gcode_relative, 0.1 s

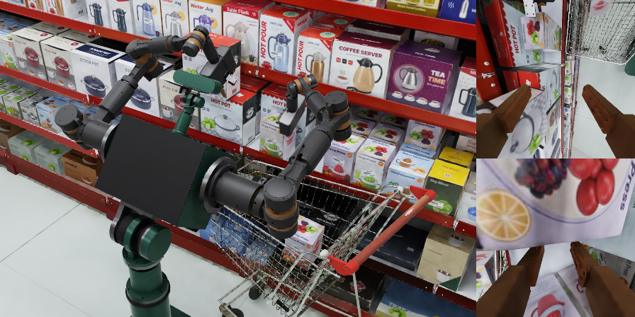R 784 -89 156, 46 19 -87, 88 0 47, 25. L 602 91 356, 44 -7 -89, -90 -1 -44, 51. Base. Head 0 30. Camera -824 -908 1237, 69 46 -56, 56 -83 0

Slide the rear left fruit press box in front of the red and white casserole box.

T1 G91 G1 X-0.1 Y5.9 Z-0.2 A0.0 B0.0 C0.0 S24.7
T2 G91 G1 X0.0 Y0.0 Z0.0 A0.0 B0.0 C0.0 S49.6
